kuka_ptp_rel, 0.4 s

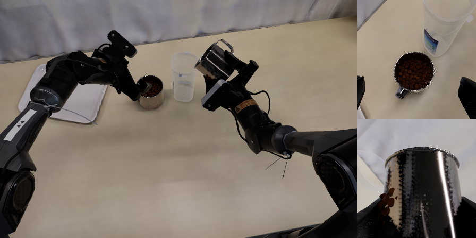R joints 17 101 -36 6 -56 -51, 439 -175 214, 97 22 -9, 21 -63 75, 79. L joints -22 114 -95 -27 42 50, 468 43 192, 44 -48 -76, -81 -58 -10, 99. Camera -2 -4 819, 45 -7 -89, -15 -99 0

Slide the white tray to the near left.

R: PTP_REL {A1 -0.74, A2 -1.51, A3 -1.50, A4 -1.82, A5 5.31, A6 -0.99}
R: GRIP(59.8)
L: PTP_REL {A1 1.04, A2 -0.37, A3 1.73, A4 0.68, A5 -1.04, A6 3.29}
L: GRIP(99.8)
